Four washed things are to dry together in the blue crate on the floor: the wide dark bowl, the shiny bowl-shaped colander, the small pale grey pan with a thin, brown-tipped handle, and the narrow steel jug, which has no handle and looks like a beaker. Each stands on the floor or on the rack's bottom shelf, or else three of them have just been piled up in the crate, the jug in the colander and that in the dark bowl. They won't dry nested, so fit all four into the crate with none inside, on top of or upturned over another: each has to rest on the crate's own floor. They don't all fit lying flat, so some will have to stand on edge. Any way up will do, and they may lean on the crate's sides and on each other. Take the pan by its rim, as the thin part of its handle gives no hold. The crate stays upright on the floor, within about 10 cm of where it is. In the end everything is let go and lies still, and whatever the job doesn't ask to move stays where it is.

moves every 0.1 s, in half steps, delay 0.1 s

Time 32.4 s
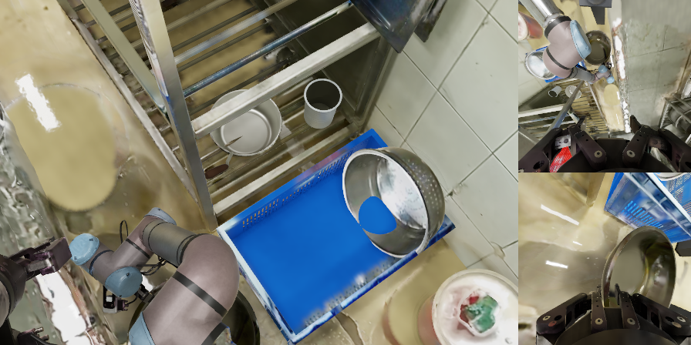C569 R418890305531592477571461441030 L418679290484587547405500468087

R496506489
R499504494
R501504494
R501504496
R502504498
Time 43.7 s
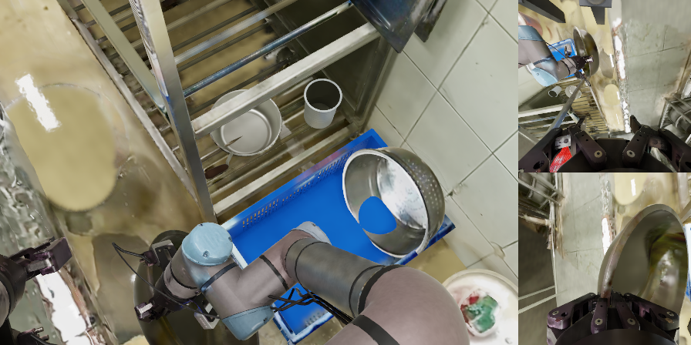C569 R446786281456584469576553538004 L418679290484587547405500468087

R673578658497496505496
R688578651496496509496
R698576637495496513496
R699570619497496516496
R691564599496498518496
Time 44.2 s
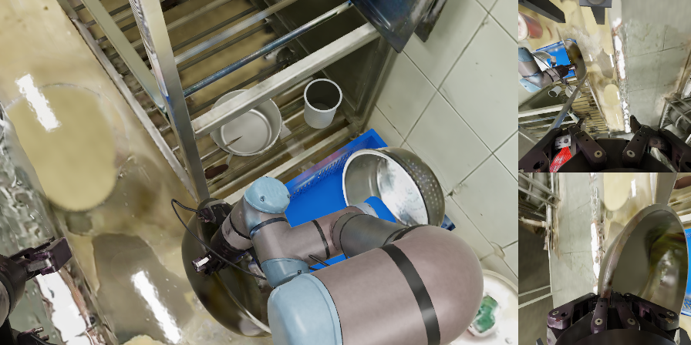C569 R471798305455583467573556539004 L418679290484587547405500468087

R678556577498498520496
R655546558498500520496
R628536540500500518496
R595526527499500514496
R560516515500500508496
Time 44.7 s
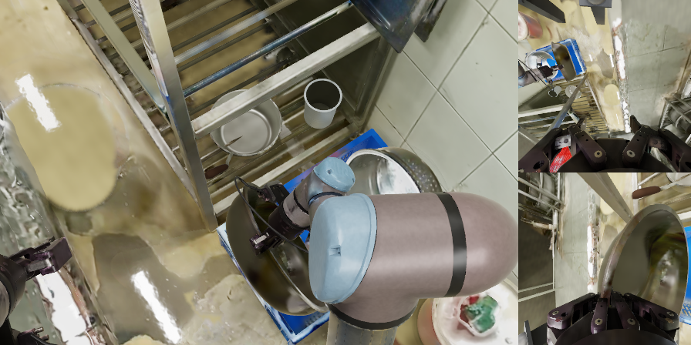C569 R496805317447578466567563539004 L418679290484587547405500468087

R533510507
R518506502
R508504500
R504504499
R502502498
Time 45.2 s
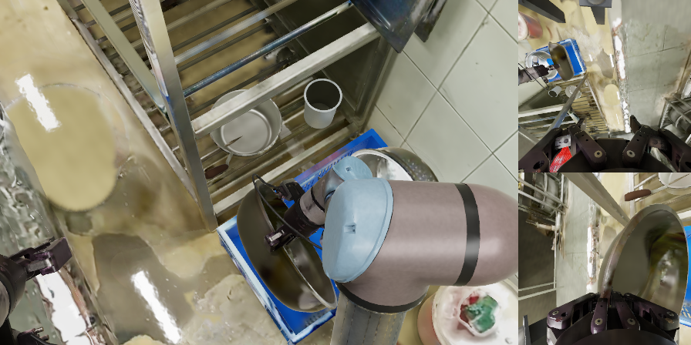C569 R502807318445577467566564540004 L418679290484587547405500468087

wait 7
R500512500
R498524500
R498536500
R498540498
R497544497
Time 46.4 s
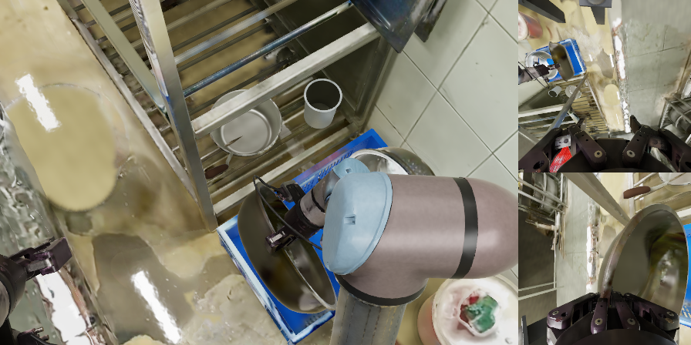C569 R502809318445576466566565539004 L418679290484587547405500468087

R497546497
R497548497498500502496
R497548497
R498548498
R498548498
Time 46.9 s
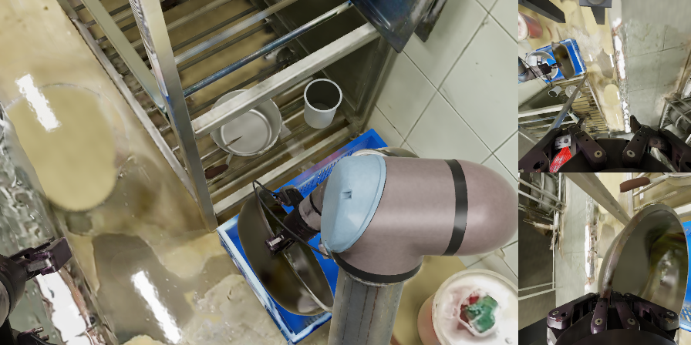C569 R502816318445576466566565539004 L418679290484587547405500468087

R498548498
R498546498
R498546498
R497548497
R497548497500498500496
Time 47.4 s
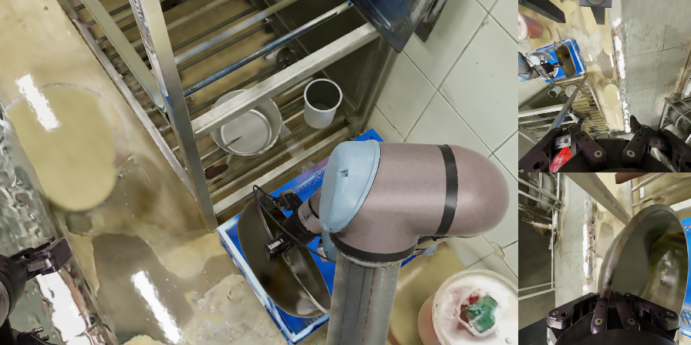C569 R502823317445576465565565538004 L418679290484587547405500468087

R497548497
R497548497
R498548498
R498548498
R498546498
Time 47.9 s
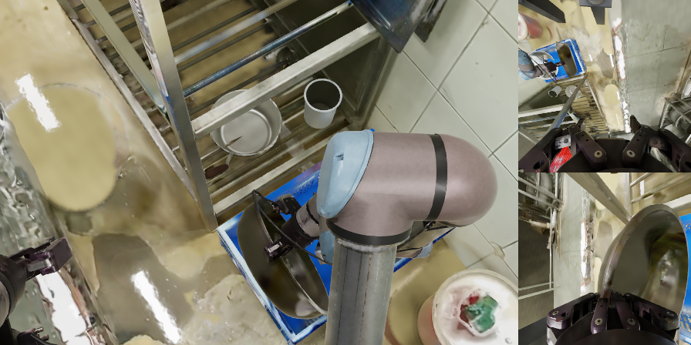C569 R502831317445576465565565539004 L418679290484587547405500468087

R497546497498498500496
R497544497
R497542497
R497538497
R497536497
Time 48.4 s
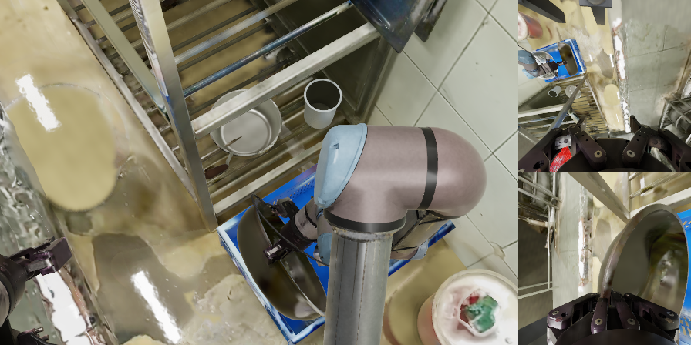C569 R501837317445576464565565539004 L418679290484587547405500468087

R497528497
R497526497
R497524495
R497522495
R497520497
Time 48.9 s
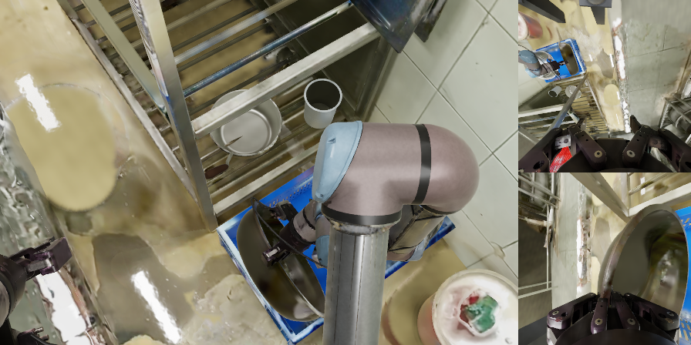C569 R501842316445576464565565539004 L418679290484587547405500468087

R497520497
R497518497
R497516497
R497514497
R497512497
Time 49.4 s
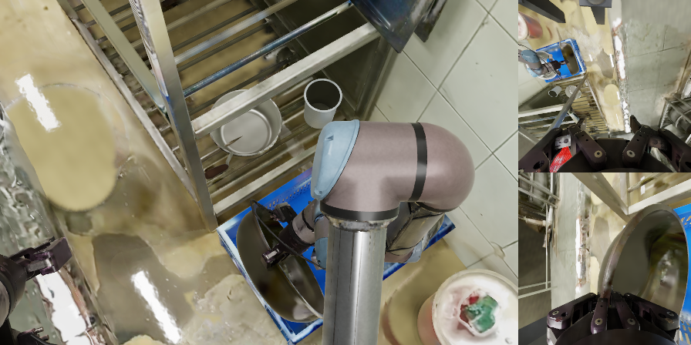C569 R501845316445576464565565539004 L418679290484587547405500468087

R497512497
R498510498
R498510498
R498510498
R498506498
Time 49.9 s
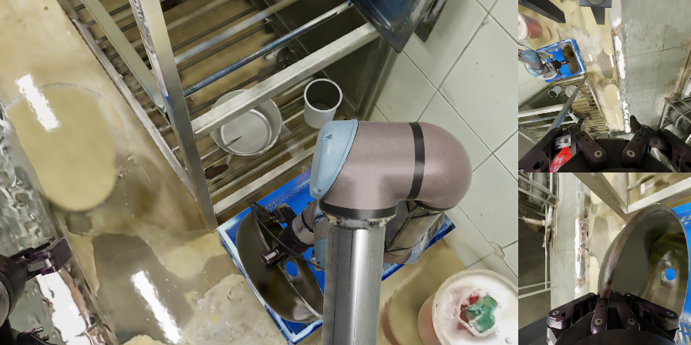C569 R500846316446576464565565539004 L418679290484587547405500468087

R498506498
R498506498
R498506498
R498508498
R498508498
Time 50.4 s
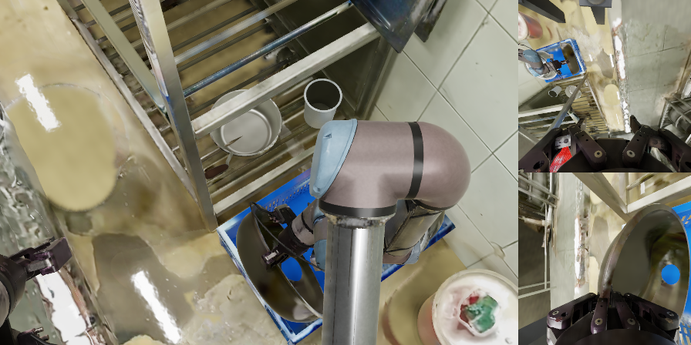C569 R500847316446576464565565539004 L418679290484587547405500468087

R498506498
R498506498
R498508498
R498506498
R498506498
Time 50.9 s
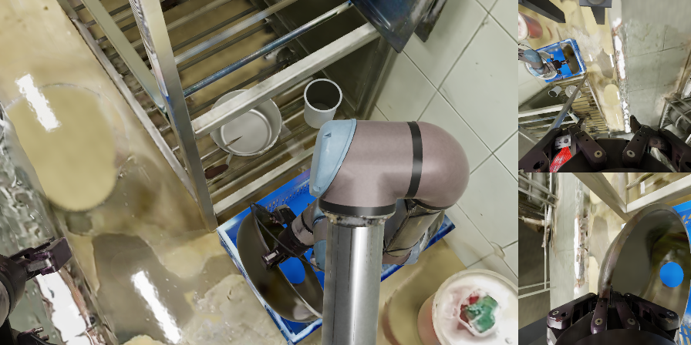C569 R500848316446576464565565539004 L418679290484587547405500468087

R498504498
hold
hold
hold
hold
R498498500500500500526
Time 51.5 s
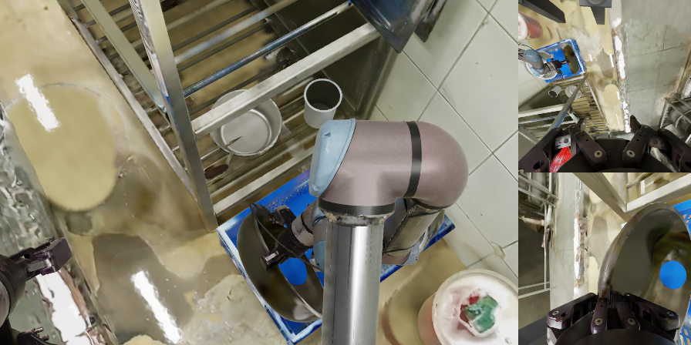C569 R500849316445576464565565539004 L418679290484587547405500468087

R500498500500500500526
R507488506500500500526
R514480509500500500526
R519470514500500500520
R525466518500500500505
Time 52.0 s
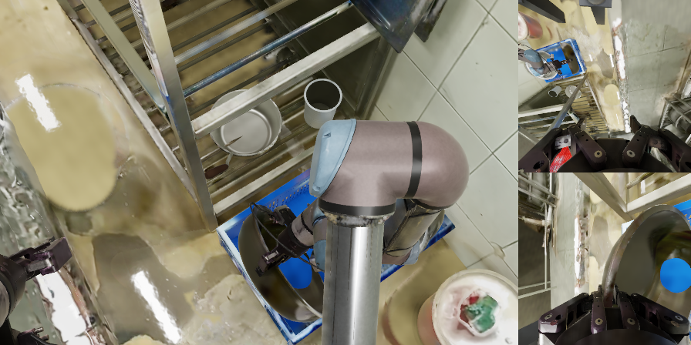C569 R500848316445575464565566539028 L418679290484587547405500468087

R529464518
R529462518
R531462519
R529462518
R523472515
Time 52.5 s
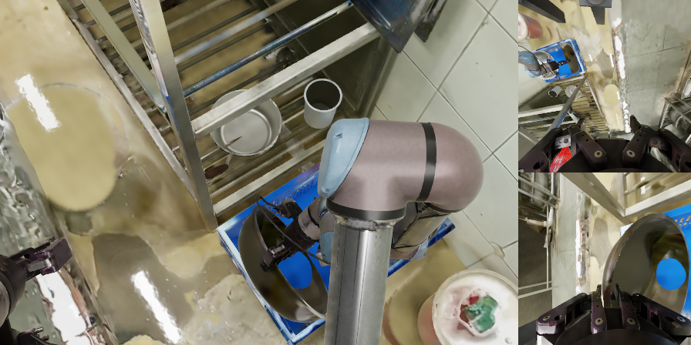C569 R504843318445575463565566538030 L418679290484587547405500468087

R516480512
R511488506
R507494506
R505498503
R503498503
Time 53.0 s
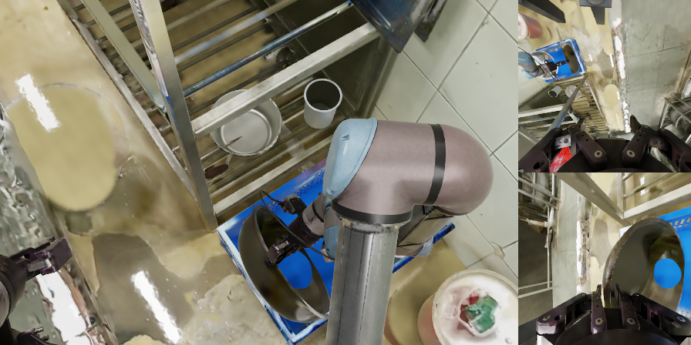C569 R506840320445575463565566538030 L418679290484587547405500468087

R503500503
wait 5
R501496533513486497500
R499478610541458490500
R489448686569430484500
R480434706573424483500
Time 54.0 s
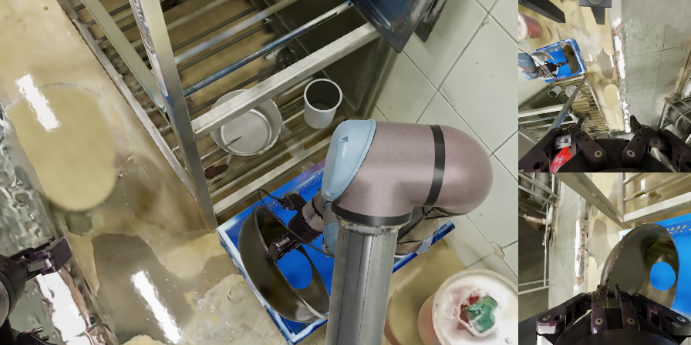C569 R507839325449578465563562547030 L418679290484587547405500468087

R480440668560440486500
R482454611539460490500
R487472561522478494500
R492486529511488498500
R495492513504494499500
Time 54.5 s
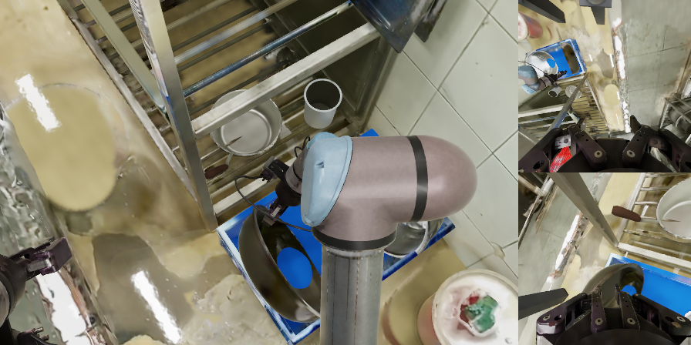C569 R505832347463590476549541577030 L418679290484587547405500468087

R497496505
hold
hold
hold
hold
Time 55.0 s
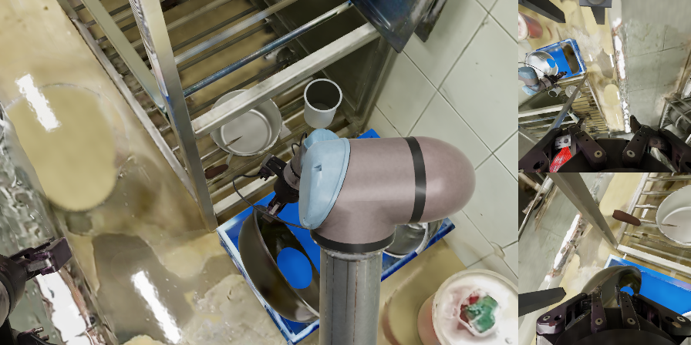C569 R504831348464590477547540579030 L418679290484587547405500468087

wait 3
R501510516504496499500
R497530563519482498500
R490558631540460494500
R477586700561438491500
R464608754579420486500
R467588710564434487500
R456592722569428484500
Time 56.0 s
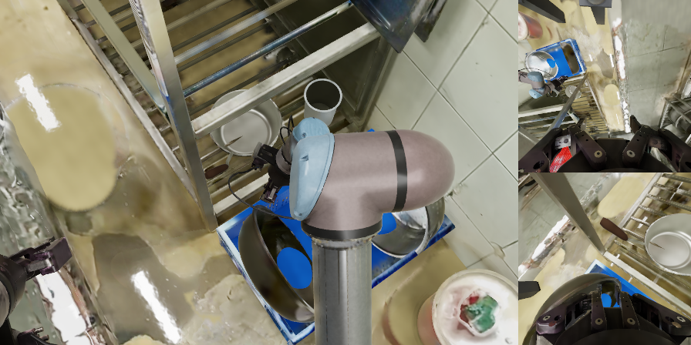C569 R502840369470595490529519594030 L418679290484587547405500468087

R450586712570430480500
R446580701568432480500
R452566664557444482500
R466544611540460486500
R477526567523476491500
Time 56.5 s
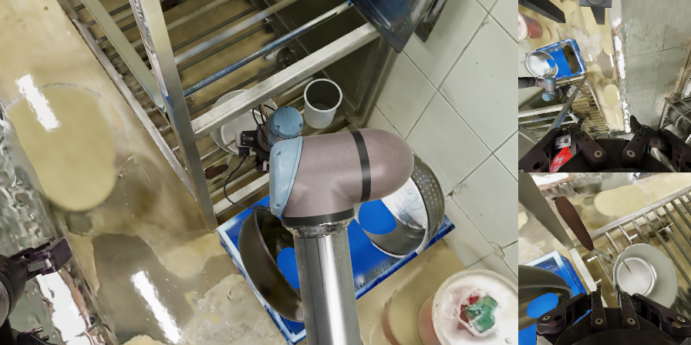C569 R495853399478597514495484599030 L418679290484587547405500468087

R488514534511486494500
R494508517505494497500
R496506507
R497504503
hold
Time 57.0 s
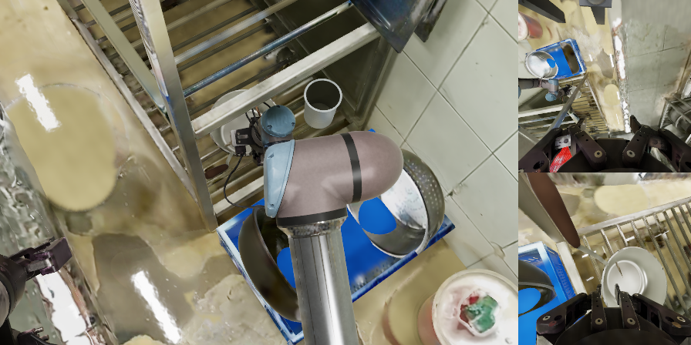C569 R493855406480596520487478597030 L418679290484587547405500468087

hold
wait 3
R498510500
R496520499
R494528499
R492530500500502500500
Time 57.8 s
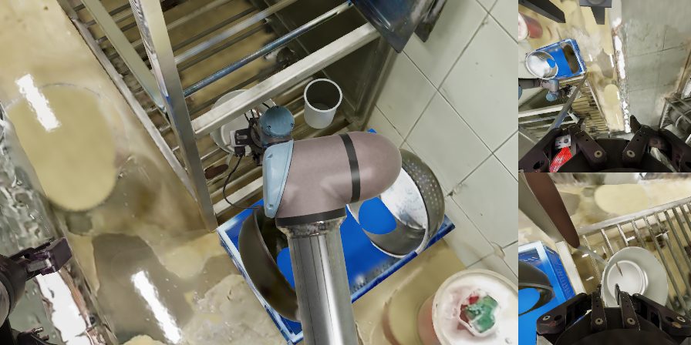C569 R493856406480596520487477597030 L418679290484587547405500468087

R492532500
R492530500
R492526500500504500500
R494524501
R494520501
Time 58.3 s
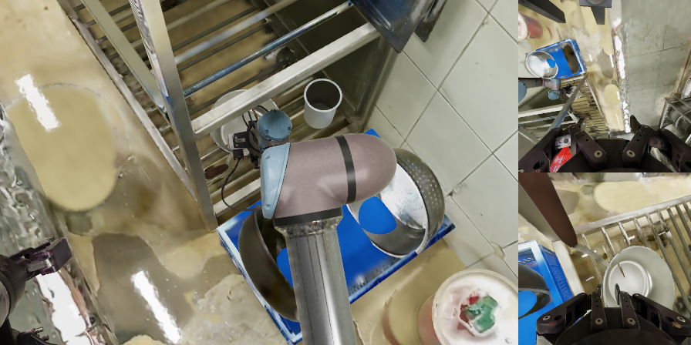C569 R492861406480596520487477597030 L418679290484587547405500468087

R494520501
R496518501
R496516501
R496516501
R496514501
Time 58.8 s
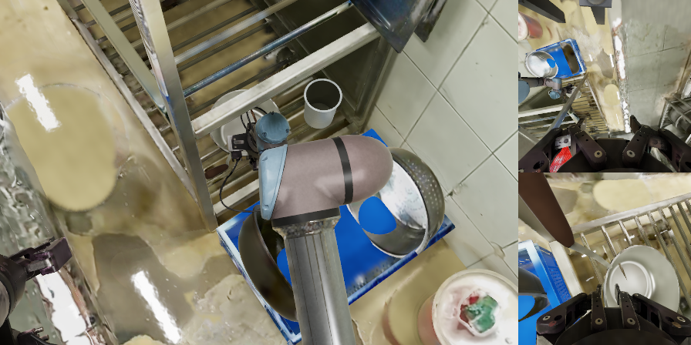C569 R491864406480596520488477597030 L418679290484587547405500468087

R496512501
R496512501
R498510502500502500500
R498510502
R498508502
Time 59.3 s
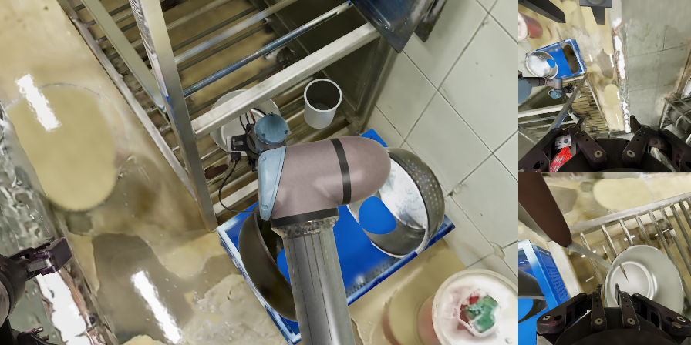C569 R490866406480596520489477597030 L418679290484587547405500468087

R498508502
R498508502
R498508500
R498508500
R498508500
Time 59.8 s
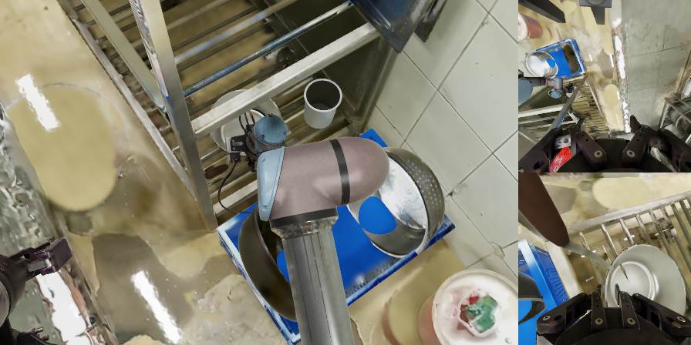C569 R490867406480596520489477597030 L418679290484587547405500468087

R498508500
R498508502
R498506502
R498506502
R500504500
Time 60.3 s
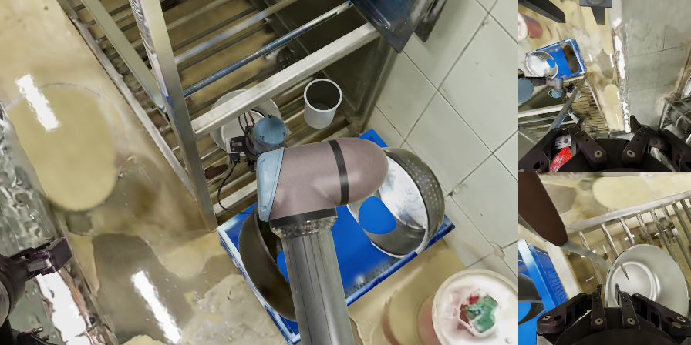C569 R490868406480596520489477597030 L418679290484587547405500468087

hold
hold
hold
hold
R500498500500502500470
R500498500500502500470
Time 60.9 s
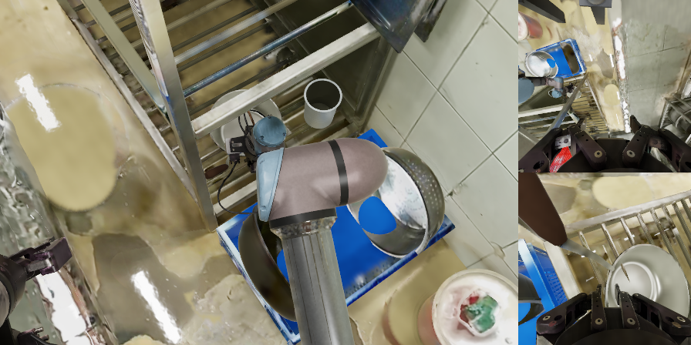C569 R489868406480596520489477597030 L418679290484587547405500468087

R500498500500502500470
hold
R500496500500500500478
R500496500500500500493
R500496500
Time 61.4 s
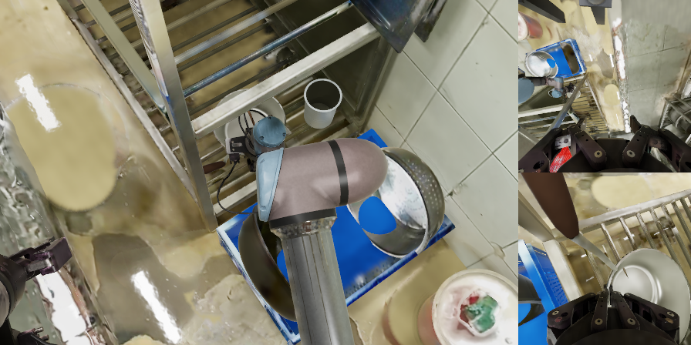C569 R490868406481596520490477597004 L418679290484587547405500468087

R500496500
R500484502
R500472502
R500462502
R500454502
R500452502
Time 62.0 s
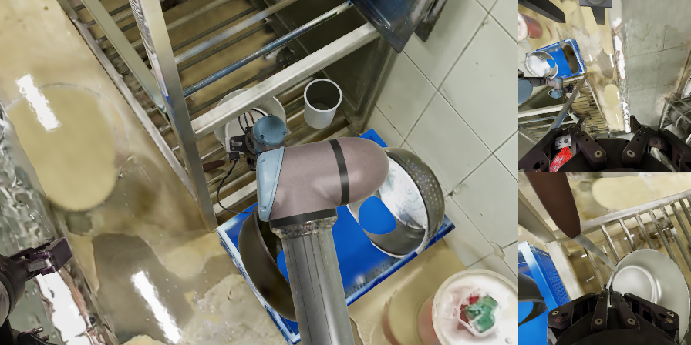C569 R490866406481596520490478597004 L418679290484587547405500468087

R500454502
R500466502
R500476502
R500486502
R500492502
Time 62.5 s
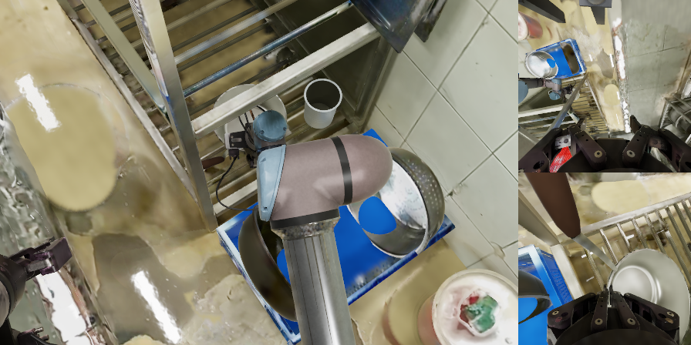C569 R490860405481596520490478597004 L418679290484587547405500468087

R500496502
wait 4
R509500498
R532500484
R567500465500496500496
R608498437500494498496
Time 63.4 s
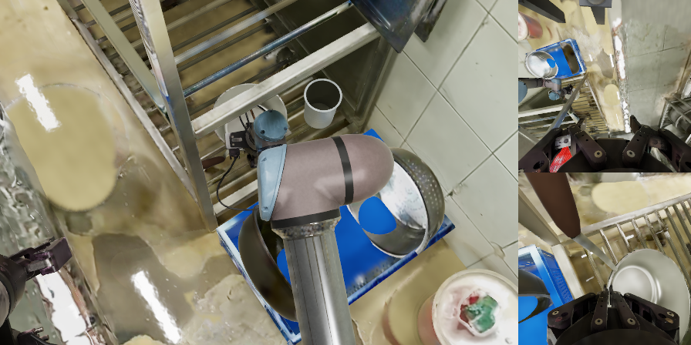C569 R491859405481596520490478597004 L418679290484587547405500468087

R643494408498492498496
R670488375498490498496
R687476344498490498496
R692464314498490498496
R645468349498492498496
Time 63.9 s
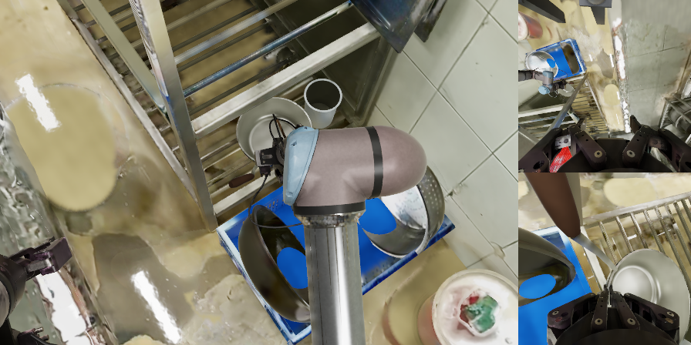C569 R512858391481596519485478596004 L418679290484587547405500468087

R636456333498492500496
R622444322498490500496
R618430303500490500496
R606420292500490500496
R587414296500490500496
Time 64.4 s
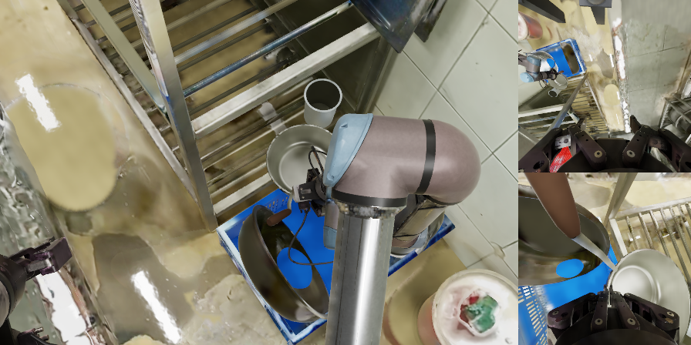C569 R534851364480596518481479596004 L418679290484587547405500468087

R566416316500490502496
R545424346502492502496
R529442386502494502496
R516460426
R507478457
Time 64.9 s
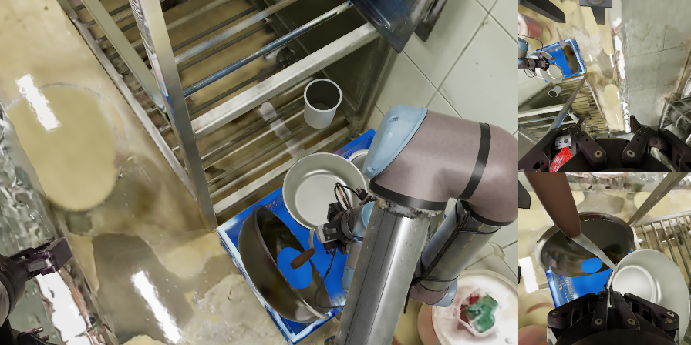C569 R544839339479596517476478595004 L418679290484587547405500468087

R503488476
R501496488
R501498494
hold
hold
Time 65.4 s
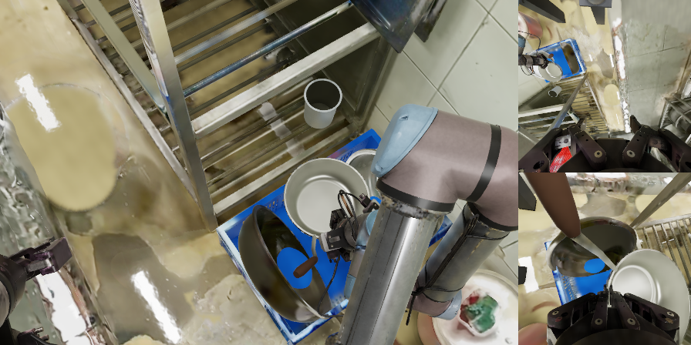C569 R545837335479596517476478594004 L418679290484587547405500468087

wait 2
R503514507
R511552523
R523608544498498500496
R536672559
R544728563498496498496
R535692546
